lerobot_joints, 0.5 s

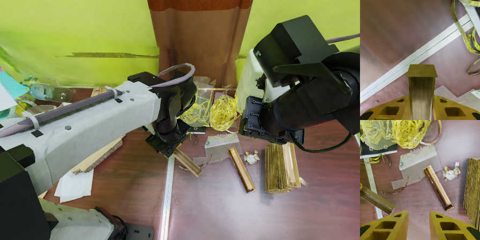R joints 31 83 82 -73 0 35, 259 -74 217, 24 15 -96, -5 -99 -16, 19. L joints -24 92 62 -61 3 -81, 243 116 84, -4 -3 -100, 85 -53 -1, 19. Camera 63 30 575, 48 14 -87, 17 -98 -7
{"right_j1.pos": 31.1, "right_j2.pos": 83.0, "right_j3.pos": 81.9, "right_j4.pos": -72.6, "right_j5.pos": 0.5, "right_j6.pos": 35.2, "right_grip.pos": 20, "left_j1.pos": -23.9, "left_j2.pos": 92.1, "left_j3.pos": 62.2, "left_j4.pos": -61.3, "left_j5.pos": 2.8, "left_j6.pos": -81.4, "left_grip.pos": 20}

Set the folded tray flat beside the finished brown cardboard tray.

{"right_j1.pos": 0.9, "right_j2.pos": 74.5, "right_j3.pos": 90.1, "right_j4.pos": -80.9, "right_j5.pos": -1.0, "right_j6.pos": 1.7, "right_grip.pos": 21, "left_j1.pos": -43.7, "left_j2.pos": 106.6, "left_j3.pos": 77.5, "left_j4.pos": -62.6, "left_j5.pos": 4.8, "left_j6.pos": -73.4, "left_grip.pos": 17}
